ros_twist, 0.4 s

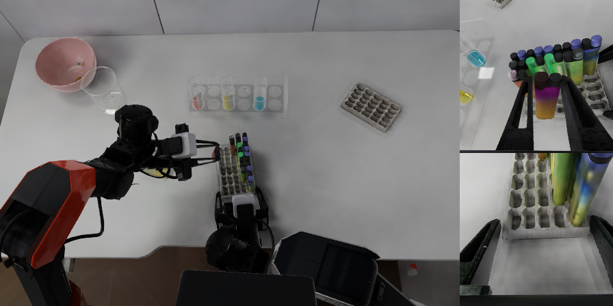R 277 10 14, 92 14 -36, 14 -99 -2, 78. L 337 60 109, 19 -92 -34, -96 -10 -26, 22. Camera 8 -15 868, 40 5 -92, 3 -100 -4

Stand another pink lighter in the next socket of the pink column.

right_twist: {linear: {x: 0.000, y: 0.000, z: 0.000}, angular: {x: 0.00, y: 0.00, z: 0.00}}
right_gripper: {position: 0.066}
left_twist: {linear: {x: 0.016, y: -0.032, z: -0.008}, angular: {x: -0.24, y: 0.07, z: 0.01}}
left_gripper: {position: 0.000}
